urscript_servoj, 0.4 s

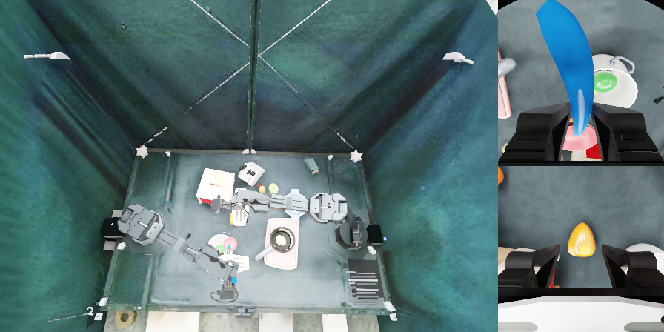R joints -9 31 -29 0 89 -6, 57 31 122, 0 -1 -100, -100 0 0, 54. L joints -25 17 -9 14 92 59, -128 75 140, 29 2 -96, -9 100 0, 20. Camera -239 21 1207, 43 -1 -90, 3 -100 3
servoj([-0.1540, 0.5406, -0.5051, -0.0010, 1.5506, -0.1133]) # right
rq_move(4) # right
servoj([-0.4408, 0.2881, -0.1598, 0.2508, 1.5982, 1.0272]) # left
rq_move(165) # left

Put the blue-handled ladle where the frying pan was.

rq_move(0) # right
servoj([-0.3922, 0.4641, -0.3703, 0.2649, 1.6239, 1.0811]) # left
rq_move(255) # left
